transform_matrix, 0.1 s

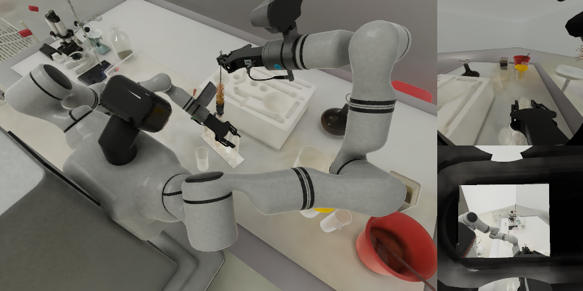R 300 -48 544, 7 87 -49, 100 -8 0, 3. L 342 -78 172, 14 -84 -53, -99 -17 1, 43. Camera -94 -313 902, 44 31 -84, 57 -82 0
right matrix: 0.034 0.997 0.070 0.300 0.488 -0.078 0.869 -0.048 0.872 0.005 -0.489 0.544; gripper: 0.003
left matrix: 0.093 -0.986 0.138 0.342 -0.519 -0.166 -0.839 -0.078 0.850 0.006 -0.527 0.172; gripper: 0.043

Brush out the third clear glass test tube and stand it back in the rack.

right matrix: 0.032 0.997 0.069 0.285 0.486 -0.076 0.871 -0.029 0.873 0.006 -0.487 0.527; gripper: 0.000
left matrix: 0.086 -0.986 0.142 0.340 -0.521 -0.166 -0.837 -0.057 0.849 -0.002 -0.528 0.201; gripper: 0.051
